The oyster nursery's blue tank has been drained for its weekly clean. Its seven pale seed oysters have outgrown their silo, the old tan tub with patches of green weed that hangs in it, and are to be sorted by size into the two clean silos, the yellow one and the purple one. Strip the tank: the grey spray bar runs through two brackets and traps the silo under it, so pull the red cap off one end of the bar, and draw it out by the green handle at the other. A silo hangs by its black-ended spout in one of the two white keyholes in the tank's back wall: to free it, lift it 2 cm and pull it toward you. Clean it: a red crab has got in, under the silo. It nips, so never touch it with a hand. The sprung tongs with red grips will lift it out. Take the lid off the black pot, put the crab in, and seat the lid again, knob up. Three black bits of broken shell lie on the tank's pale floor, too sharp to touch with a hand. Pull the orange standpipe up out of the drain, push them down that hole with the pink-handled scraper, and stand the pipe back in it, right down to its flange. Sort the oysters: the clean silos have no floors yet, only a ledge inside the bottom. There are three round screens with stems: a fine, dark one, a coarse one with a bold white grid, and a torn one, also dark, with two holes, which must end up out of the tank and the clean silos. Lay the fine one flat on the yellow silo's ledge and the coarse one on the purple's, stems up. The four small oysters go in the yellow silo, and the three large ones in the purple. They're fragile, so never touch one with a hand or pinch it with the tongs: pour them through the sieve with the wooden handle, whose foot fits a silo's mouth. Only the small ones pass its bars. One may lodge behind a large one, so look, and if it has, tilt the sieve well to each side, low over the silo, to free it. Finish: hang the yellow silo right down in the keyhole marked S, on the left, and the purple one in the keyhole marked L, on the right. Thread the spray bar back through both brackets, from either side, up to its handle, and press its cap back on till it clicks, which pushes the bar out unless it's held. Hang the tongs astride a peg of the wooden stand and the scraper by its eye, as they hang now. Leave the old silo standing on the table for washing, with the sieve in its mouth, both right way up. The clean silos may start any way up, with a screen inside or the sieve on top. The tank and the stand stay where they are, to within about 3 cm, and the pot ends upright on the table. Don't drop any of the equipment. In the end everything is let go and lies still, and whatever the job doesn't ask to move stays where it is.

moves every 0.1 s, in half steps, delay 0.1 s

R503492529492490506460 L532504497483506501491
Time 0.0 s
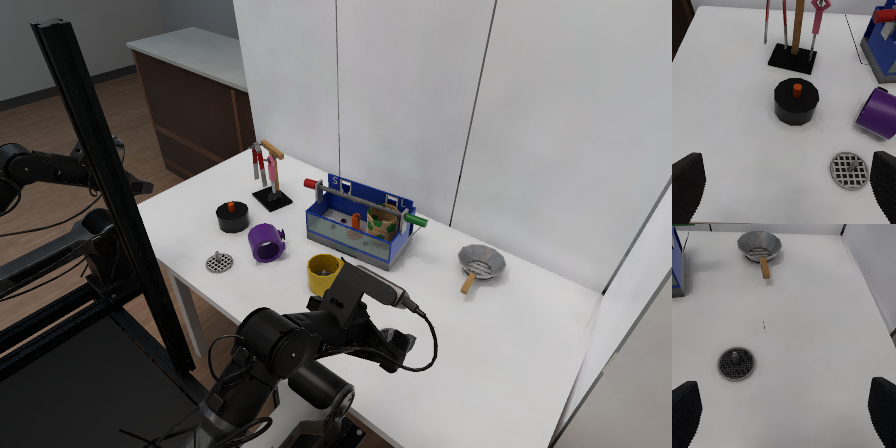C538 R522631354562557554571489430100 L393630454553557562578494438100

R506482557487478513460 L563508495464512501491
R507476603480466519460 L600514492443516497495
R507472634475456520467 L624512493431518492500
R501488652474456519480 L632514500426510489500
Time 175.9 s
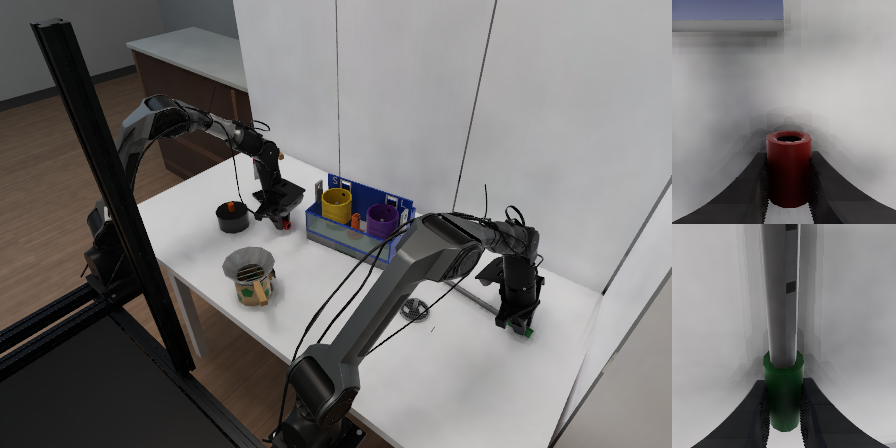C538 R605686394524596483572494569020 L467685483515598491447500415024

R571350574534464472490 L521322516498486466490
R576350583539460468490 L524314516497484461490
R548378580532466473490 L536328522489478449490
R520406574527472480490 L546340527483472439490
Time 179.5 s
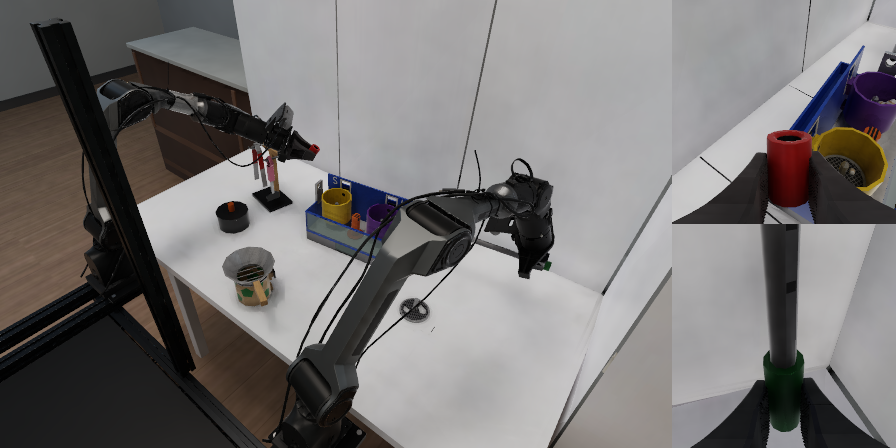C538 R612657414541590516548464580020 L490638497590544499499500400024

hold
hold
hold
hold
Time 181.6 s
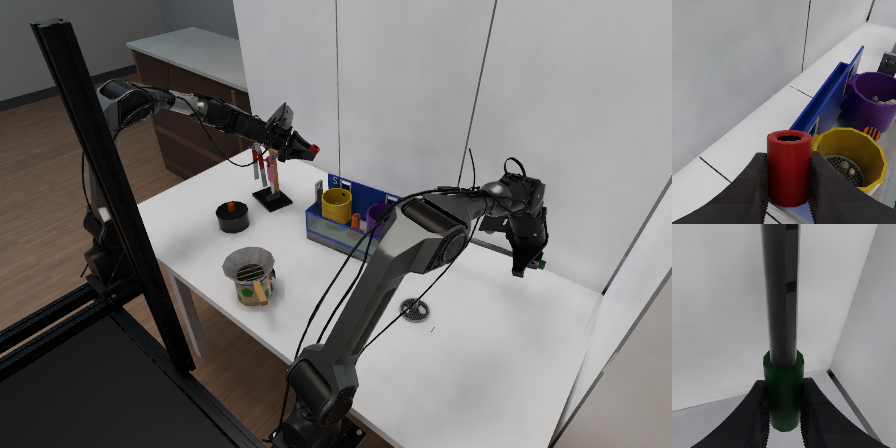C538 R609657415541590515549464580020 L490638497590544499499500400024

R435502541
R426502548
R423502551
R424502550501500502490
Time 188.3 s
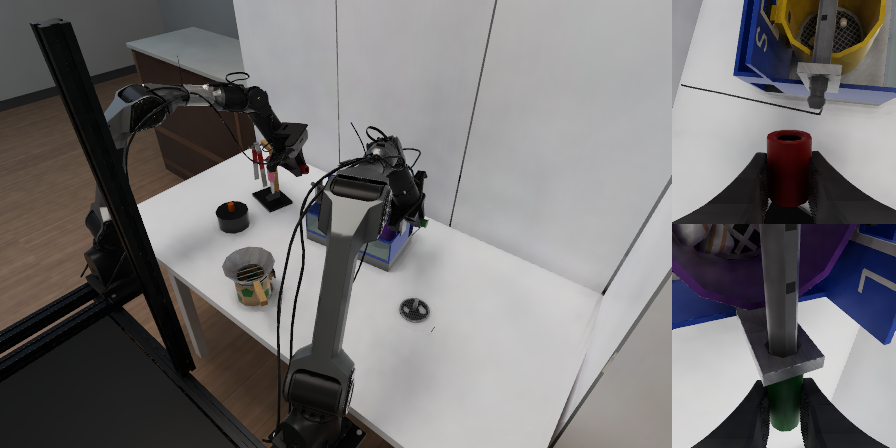C538 R553657450542589515548464580020 L480654497539592503455521413024

L499534493519512536490
L515518487511506520490
L515510490505502506490
L510506497
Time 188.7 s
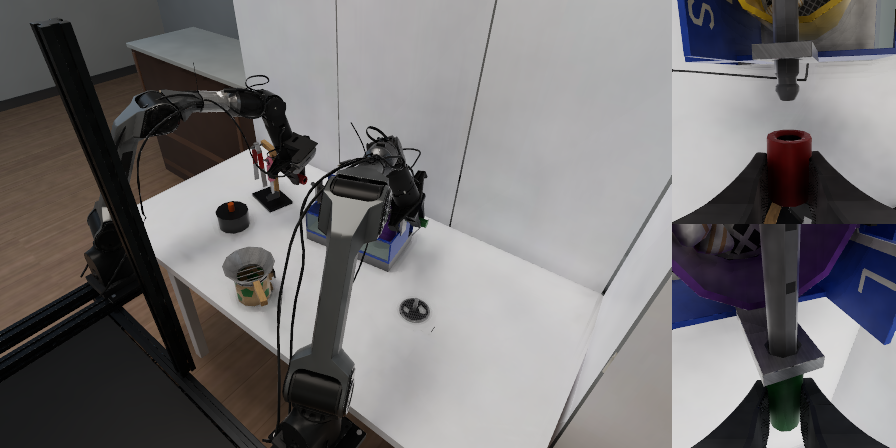C538 R553657450542589515548464580020 L480658496524597508446520418024

L506504501
L504504502
L504504502
L503506500
L503504500
L504504499
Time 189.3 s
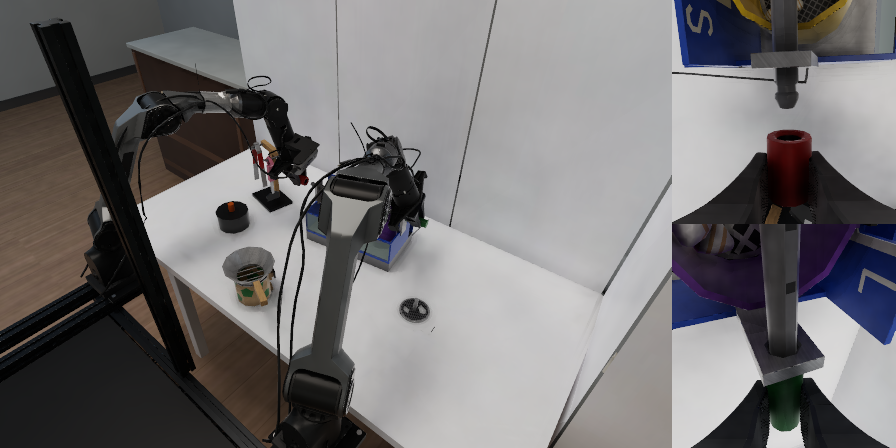C538 R553657450542589515548464580020 L480658496524597508446520418024

L503502500
hold
hold
hold
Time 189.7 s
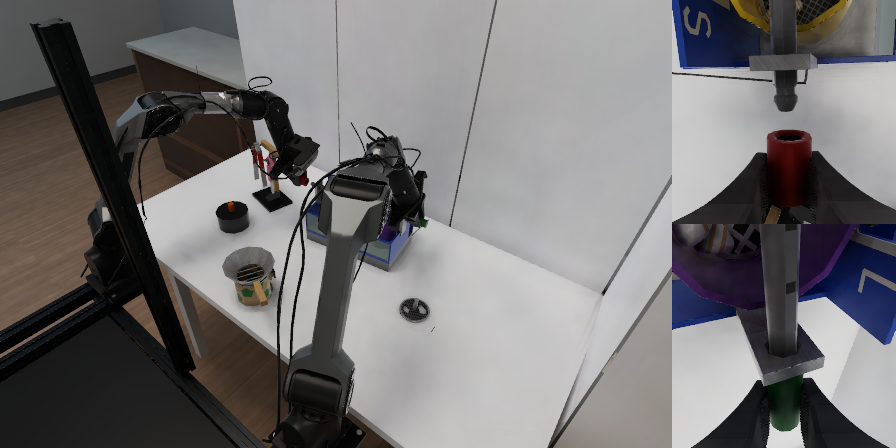C538 R553657450542589515548464580020 L480658496524597508446520418024

hold
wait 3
L502502496
L505500493
L508500491
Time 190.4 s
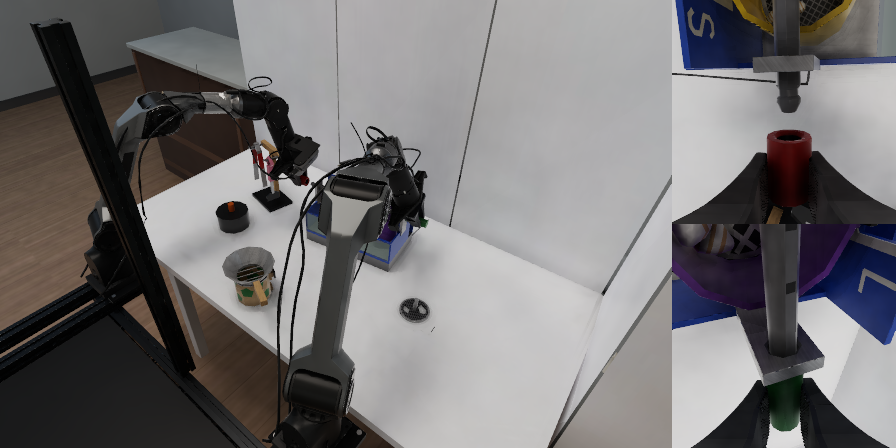C538 R553657450542589515548464580020 L481658496524597509447521418024

L510500490499498498490
L512500490
L514498491
L516498492
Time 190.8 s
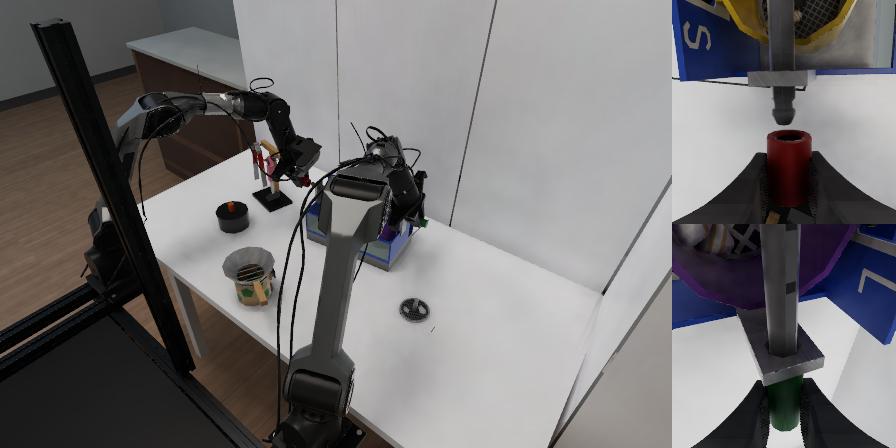C538 R553657450542589515548464580020 L482659494524597509447520418024

L518496493
L518494493
L515494493
R498500501 L515496490
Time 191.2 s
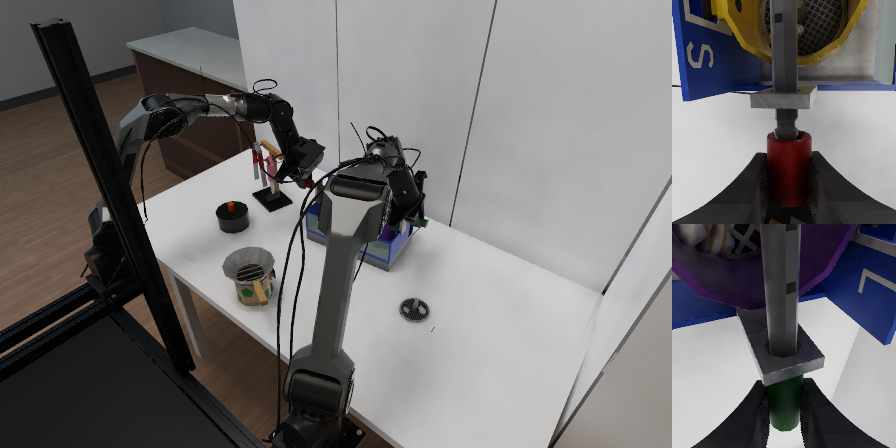C538 R553657450542590515548464580020 L485659493525596509448521418024

R497500503 L515496487
R494500502501498502490 L514496486
R491500505 L514496486497502500490
R489502506 L517496483
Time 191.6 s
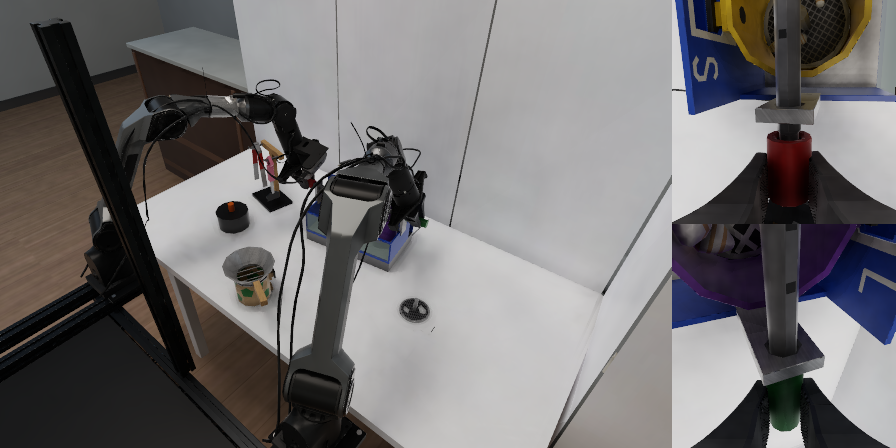C538 R553657450542590515548464580020 L486659493524597510448521417024

R489500509 L519496482
R491500508 L519496482
R491500508 L519496482
R489500506 L519494482
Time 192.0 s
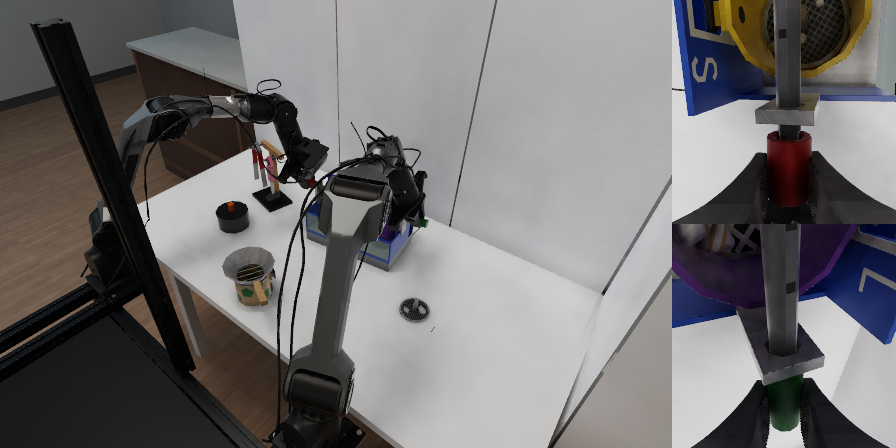C538 R553657450542590515548464580020 L486659493523597509448521417024

R489500506 L519494482
R488500507 L516494484
R491500508 L513496487
R491500508 L506496495
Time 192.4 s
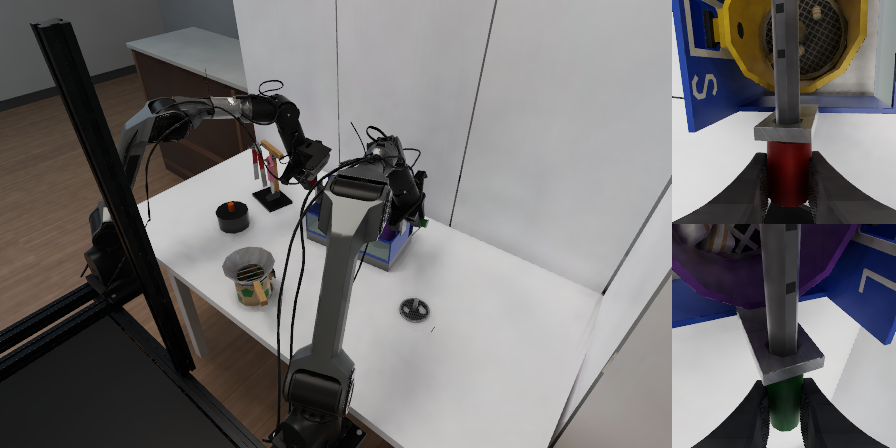C538 R553657450542590515548464580020 L488659491524597509447521418024

R489500506 L503496495
R492500506 L502496496
R492500506 L503496497
R492500506 L503496497
R492500506 L502496496
R492500506 L503498497
R494500505 L503498497
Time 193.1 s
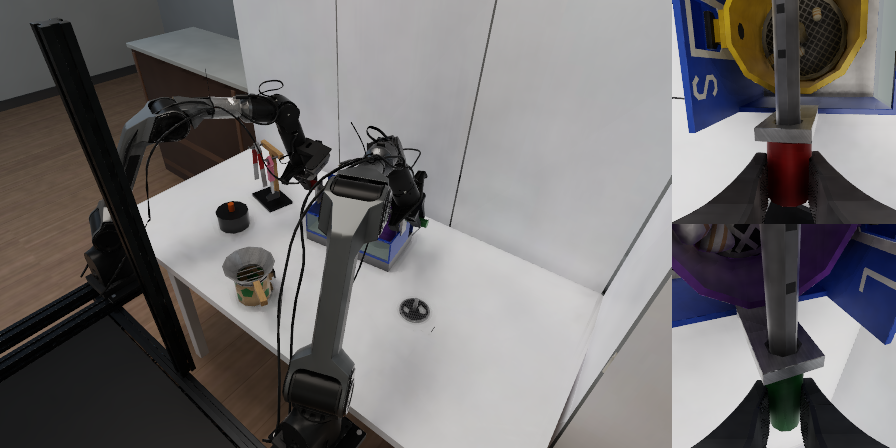C538 R553657450542590515548464580020 L488658491524597509447520418024

R494500505 L503498497
R494500505 L503498497
R495500504 L503498497
R495500504 L503498497
R495500504 L503498497
R495500504 L503498497
R497500503 L503498497
R497500503 L503498497
R497500503 L503498497
R497500503
R497500503
R497500503 L503498497
R497500503
R502500499 L498500501
R507500496 L497500505500500500490
R511500494500502500490 L494502508501498502490
R512500493 L492502509
R512500493 L492502509
R512500493 L492502509
R512500493 L492502509
R512500493 L492502509
R512500493 L492502509
R512500493 L492502509
R511500494 L494502508
R511500494 L492502506
R511500494 L492502506
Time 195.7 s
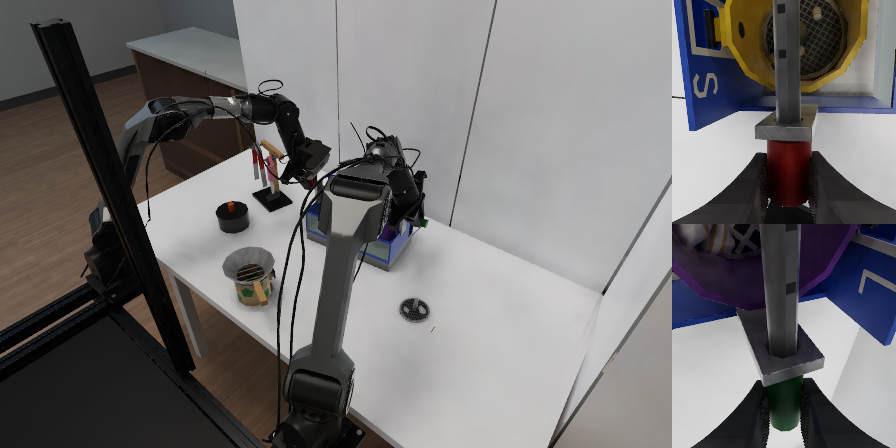C538 R553657450542589515548464580020 L487658491524597508447520417024

R509500495 L492502506
R508500494 L494502505
R509500495 L494502505
R509500495 L494500505
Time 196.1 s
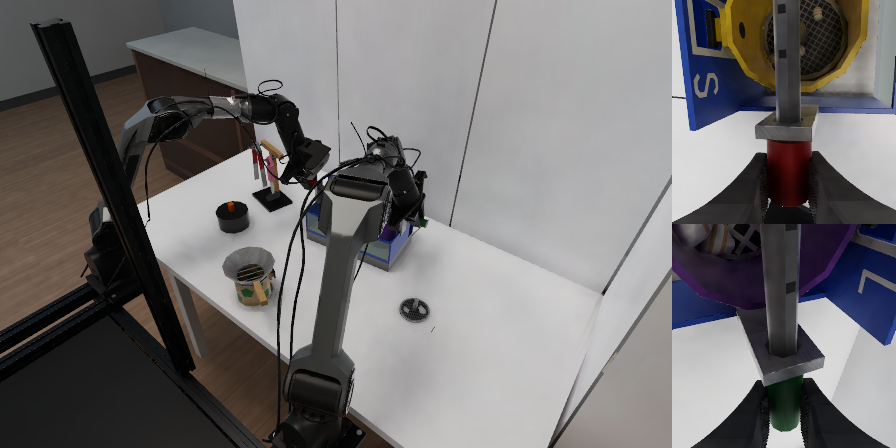C538 R553657450542590516548464580020 L488658491525597509448521417024

R506500495 L494502505
R506500495 L494500505
R506500495 L495500504
R505500496 L495502504
R503500497 L495500504
R503500497 L497500503
R503500497
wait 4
R502500499499502498540 L500500503501500502540
R502500499499502498540 L500500503501500502540
R500500497499500498540 L500500503500500500540
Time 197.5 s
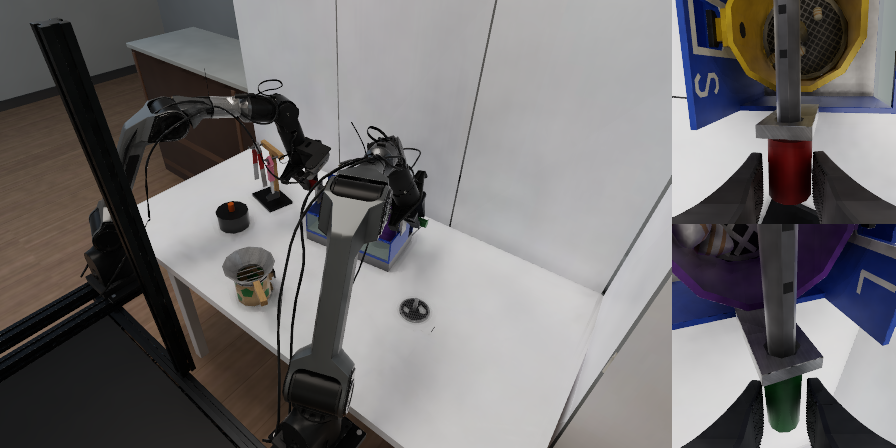C538 R553657451541590516549463579046 L487658492524597509447521418049

R501502494497500500524 L500504500500500500521
R501502494497500500509 L500504500500500500506
R501502494 L500506500
R501502494 L500504500
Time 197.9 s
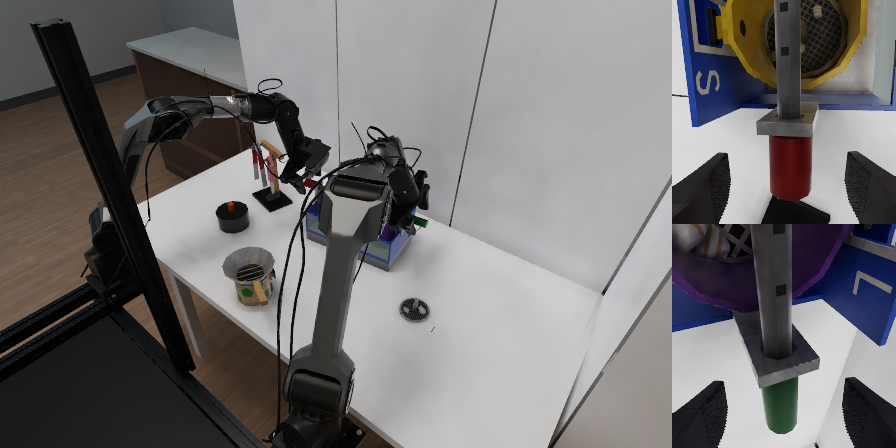C538 R553657451541590517549463579069 L487658492524597509447521418069

R501500494 L500504500
R502500496 L500504500
R483472486500500500500 L490476498
R467444476501502502500 L481446495499498498500
R454428435519520513500 L449414501495486491500
R444422398536536525500 L420390507489474483500
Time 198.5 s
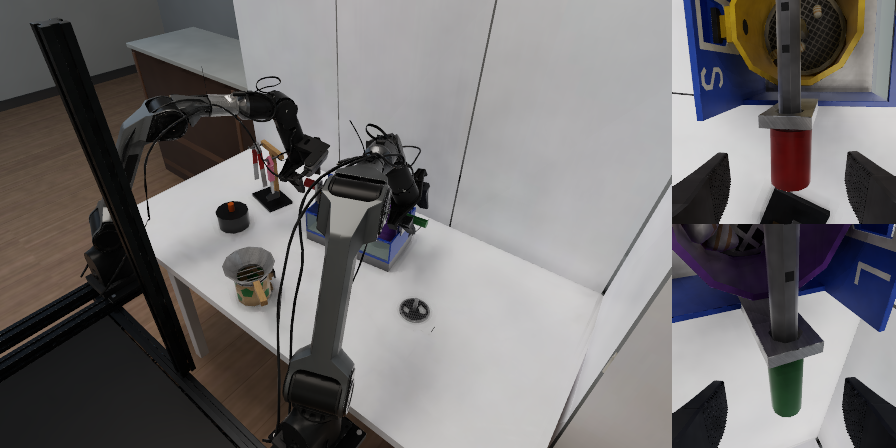C538 R552653448541590516550463578069 L486655492524597509448521417069

R441436372549550535500 L394390507484462474500
R444446370557556538500 L382404504482454468500
R450452367560558538500 L374420492482448466500
R451452369560558538500 L376426485481444461500
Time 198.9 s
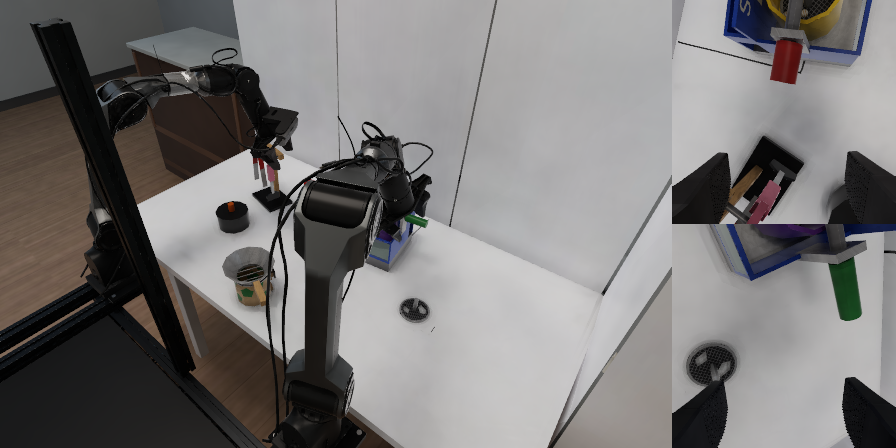C538 R542643426532591527574458553069 L467638493534594509468520408069

R451452372560558538500 L377436474483440457500
R452450373562558540500 L375446465486438455500
R462456388562560540500 L381462456487434453500
R472460404562558537500 L385476449489434452500
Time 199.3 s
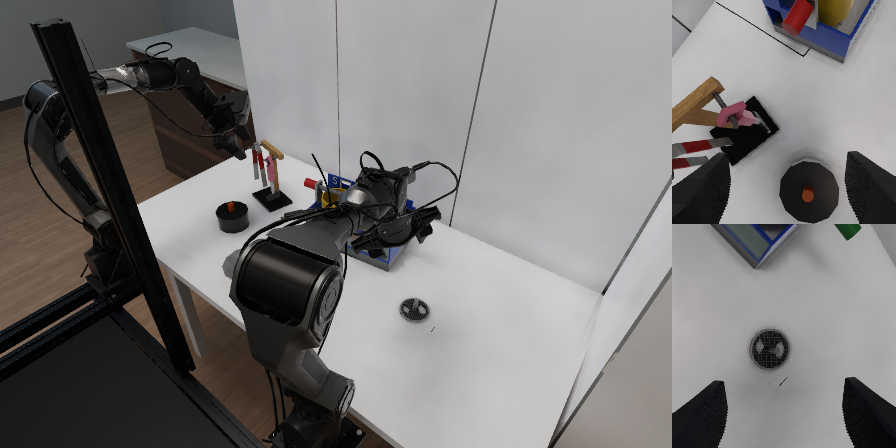C538 R535636402526586545593466512069 L445629489549586515504516401069

R487470431561556536500 L397494448489434452500
R499474449559554534500 L405506448492434452500
R507482471549544527500 L431512461495446460500
R510486487539536522500 L453514471496456467500
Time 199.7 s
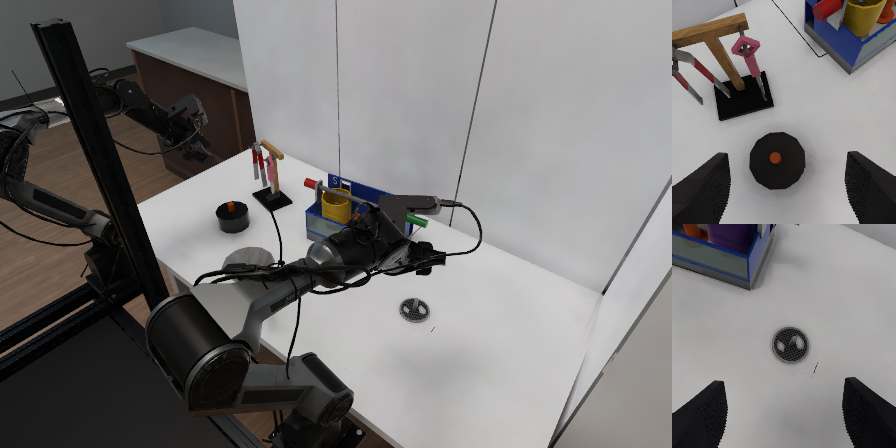C538 R533632389527574561595488472069 L427629480559574532541506409069

R505490496524520514500 L479504487498474478500
R501494502514508507500 L492496496499486486500
R500494503506500501500 L501490502501494492500
R497496503 L504492502501496494500
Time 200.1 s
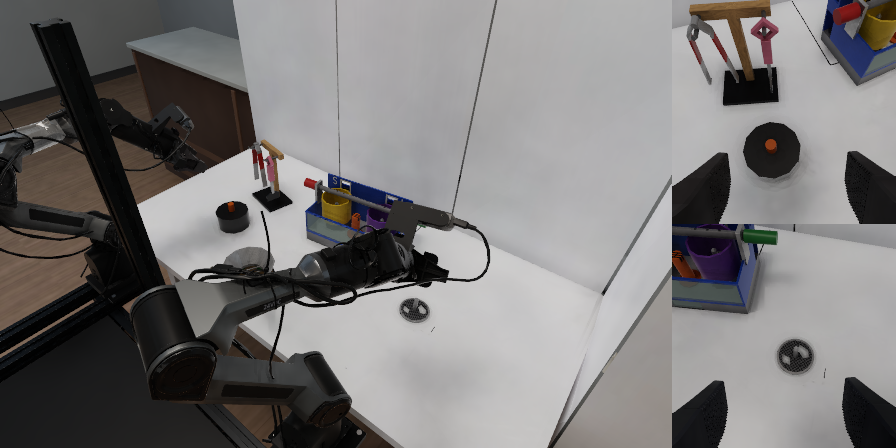C538 R534631388530568567591500460069 L422631477561569539554500416069

R497498503 L504494502
R497498503 L503494500
L503496500
L503496500
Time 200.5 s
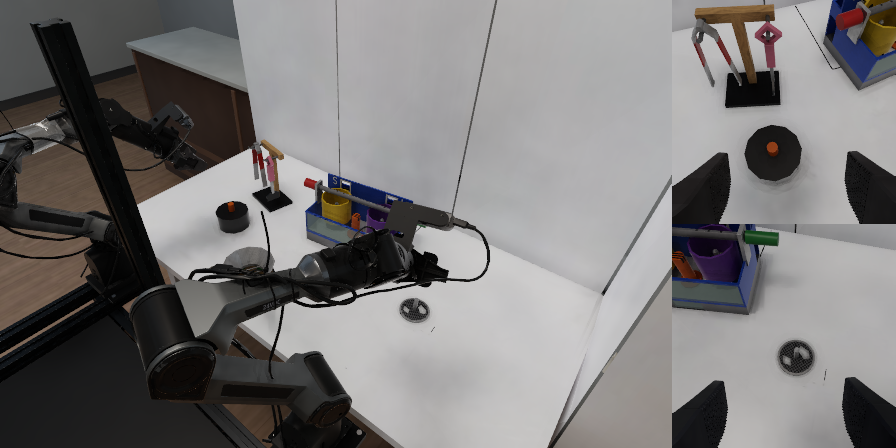C538 R534631388530568567592500460069 L422631477561568540555500416069

hold
hold
hold
hold
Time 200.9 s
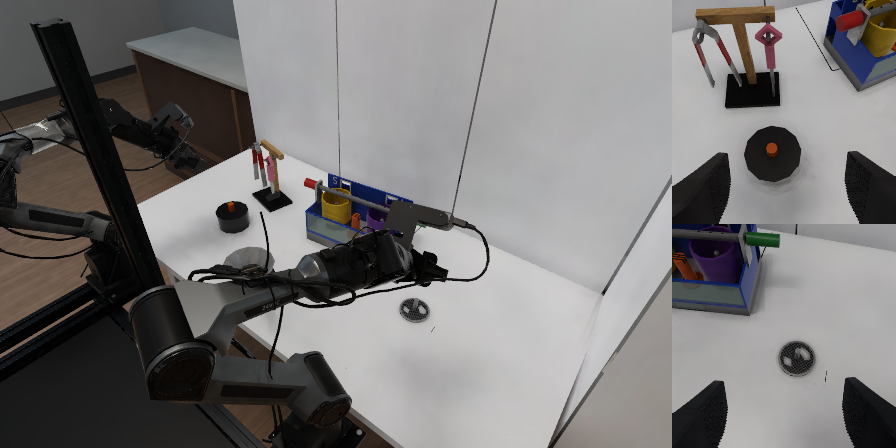C538 R534631388530567568592500460069 L422630477562568541555500417069

hold
hold
hold
hold
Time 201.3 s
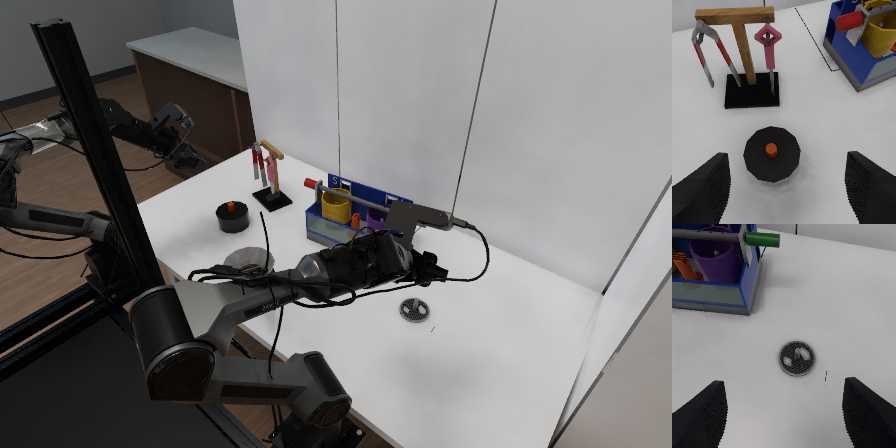C538 R534631388530567568592500460069 L422630477562567540555500417069

hold
hold
hold
hold
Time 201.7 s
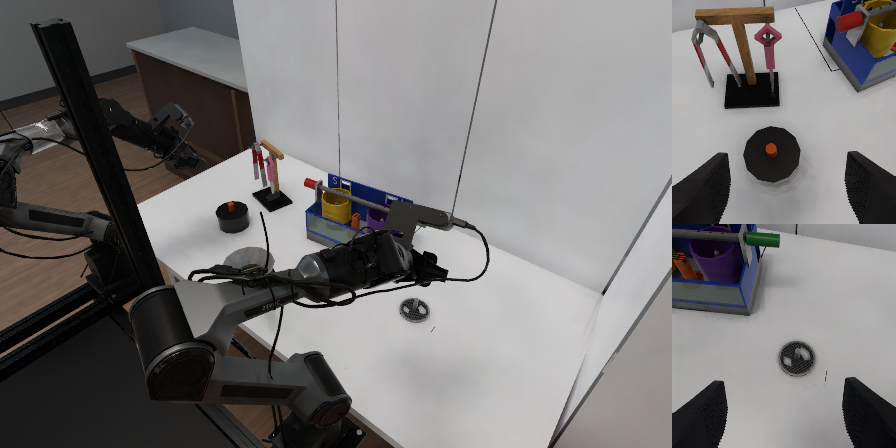C538 R534631388530567568592500460069 L422630477562567540555500417069

hold
hold
hold
hold
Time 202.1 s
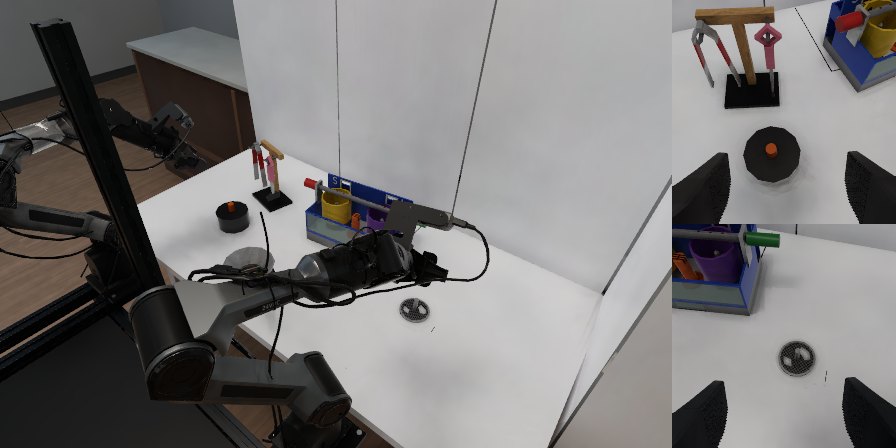C538 R534631388530567568592500460069 L422630477562567540555500417069

done
